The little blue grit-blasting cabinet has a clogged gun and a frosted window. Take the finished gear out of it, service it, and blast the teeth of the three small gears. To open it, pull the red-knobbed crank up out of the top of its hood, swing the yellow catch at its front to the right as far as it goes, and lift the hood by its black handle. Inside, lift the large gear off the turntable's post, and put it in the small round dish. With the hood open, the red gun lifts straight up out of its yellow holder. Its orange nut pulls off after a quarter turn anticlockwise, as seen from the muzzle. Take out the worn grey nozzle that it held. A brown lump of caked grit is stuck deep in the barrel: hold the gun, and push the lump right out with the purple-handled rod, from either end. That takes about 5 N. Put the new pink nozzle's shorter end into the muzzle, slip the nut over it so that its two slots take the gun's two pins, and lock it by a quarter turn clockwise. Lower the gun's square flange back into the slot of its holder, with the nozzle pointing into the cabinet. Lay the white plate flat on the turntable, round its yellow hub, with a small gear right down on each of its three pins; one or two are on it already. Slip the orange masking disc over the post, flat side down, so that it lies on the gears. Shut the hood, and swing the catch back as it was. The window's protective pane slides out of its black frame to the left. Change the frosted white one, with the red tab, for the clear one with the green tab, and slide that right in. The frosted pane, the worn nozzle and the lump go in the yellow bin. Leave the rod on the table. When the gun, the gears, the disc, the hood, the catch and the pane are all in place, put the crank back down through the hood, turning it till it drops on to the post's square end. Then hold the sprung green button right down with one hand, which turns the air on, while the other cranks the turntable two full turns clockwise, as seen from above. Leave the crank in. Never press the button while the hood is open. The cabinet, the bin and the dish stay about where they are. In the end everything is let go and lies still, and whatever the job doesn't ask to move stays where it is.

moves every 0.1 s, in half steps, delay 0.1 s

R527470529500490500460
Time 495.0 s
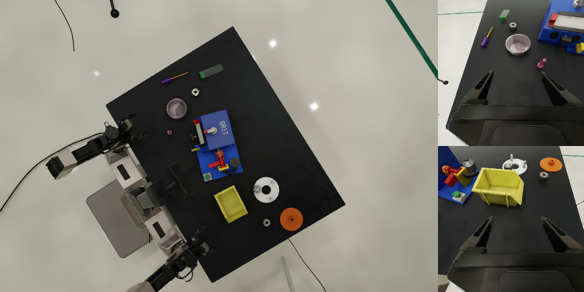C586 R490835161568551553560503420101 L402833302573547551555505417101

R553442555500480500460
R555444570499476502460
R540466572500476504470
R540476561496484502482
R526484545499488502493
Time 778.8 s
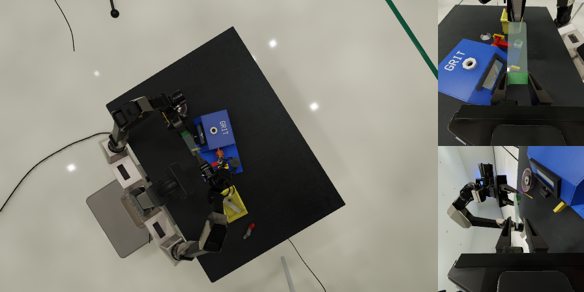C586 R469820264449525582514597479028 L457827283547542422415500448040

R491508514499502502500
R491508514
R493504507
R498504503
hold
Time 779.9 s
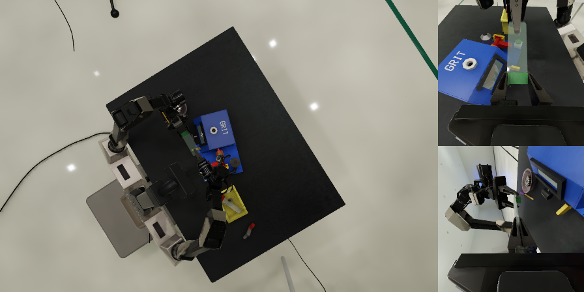C586 R468821266449525582513597478003 L457827283547541422415500448040

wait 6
L500500500500500500514
L500502500500500500514
L500502500500500500512
hold
hold
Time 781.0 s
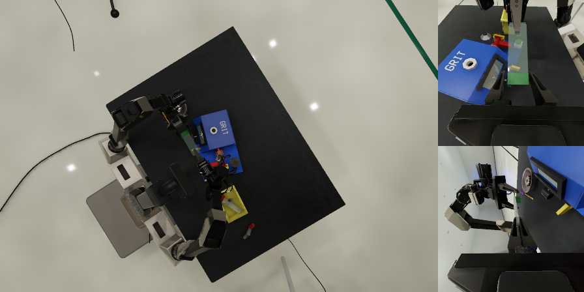C586 R468821266449525582513597478003 L458827283548541422415500448052

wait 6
L488490519
L478480536
L488486535
L494488529508494510500
L490482524516496512500
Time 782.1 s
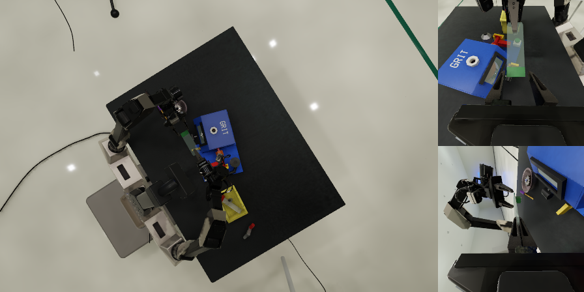C586 R468821266449525582513597478003 L454825287546543422414501449052

L488474523520498510500
L494478517515500507500
R500502500510496485498 L496482514516500508500
R500502500517492473498 L495484511518498509500
R500500500518492471498 L497482508518498509500
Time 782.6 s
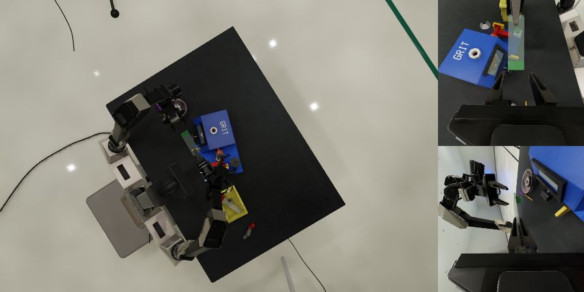C586 R468821266449525582520596483003 L452822291542557430415499448052

R498500499523488463498 L497480505516500508500
R498500499531484451498 L498480503516502508500
R498498499533484448498 L497482505518502509500
R497496498522488464498 L499486502513502506500
R497494498532484449498 L500490500
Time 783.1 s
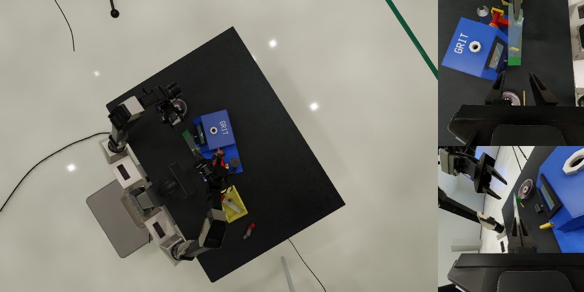C586 R468822267449526582555583508003 L451818293537570439415499448052

R497494498549476422498 L500496500
R496494500555472412498
R496494500555472412498
R497496498555472412498
R497496498555472412498
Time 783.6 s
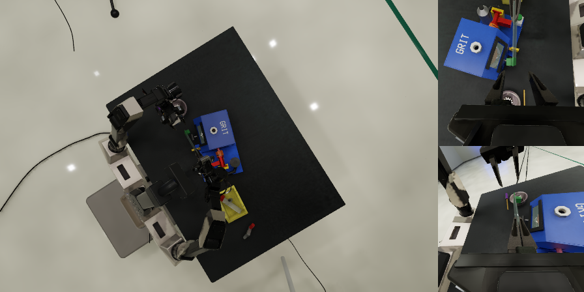C586 R468822267449527582586515548003 L451817293536571440414500448052

R497496498554470414499
R494494498556470415499
R496496500557472413498
R497498498555472412498
R497500498552474417498
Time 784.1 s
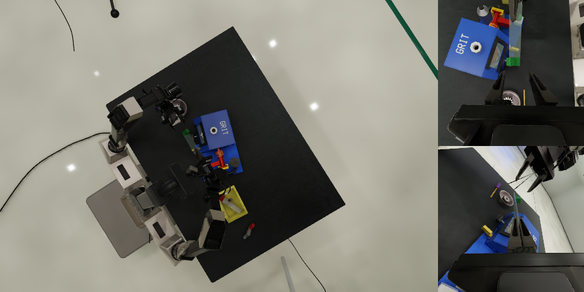C586 R468821267450526582546427551003 L451817293536571440414500448052

R497500498550474420498
R497502498537480438498
R498502499526486455498
R501502498514492478498
R501502498503498495498
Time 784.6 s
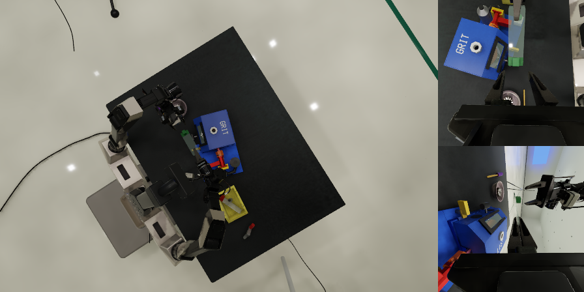C586 R467821266449526582489404524003 L451817293536571440414500448052

hold
hold
hold
L504508493500500500480
L507516485500500500480
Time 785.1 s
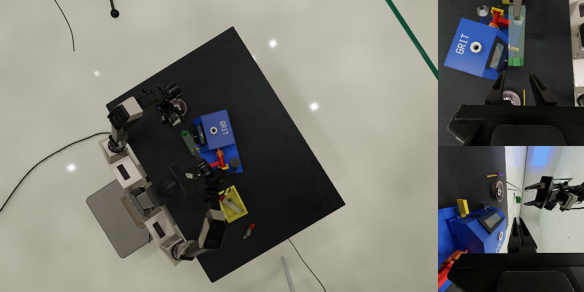C586 R467821266449526582487403523003 L452817293537571440415500448048

L509522478498500499488
L508520477
L507518478
L505516482
L503514483
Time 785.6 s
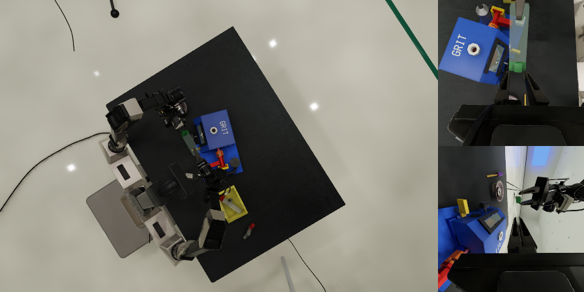C586 R467821266449526582487403523003 L454822290537571440415500447032

L504512486
L503510488
L503512488
L502510489
L500506493
